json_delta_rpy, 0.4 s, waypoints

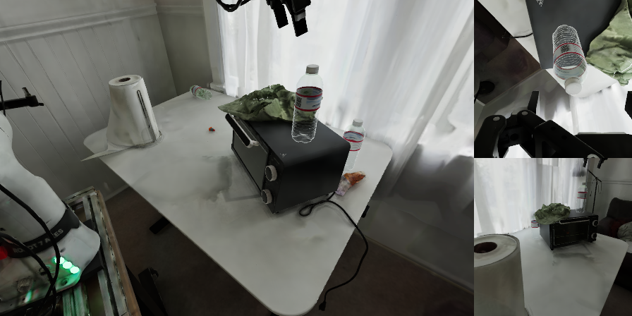R 579 -146 477, 31 -13 -94, 40 92 0, 88. Camera 197 -501 566, 42 66 -62, 81 -58 -6

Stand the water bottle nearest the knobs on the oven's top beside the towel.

{"arm": {"position": {"x": 7.1, "y": -0.2, "z": 0.5}, "rotation": {"roll": -0.4, "pitch": -0.1, "yaw": 0.1}}}
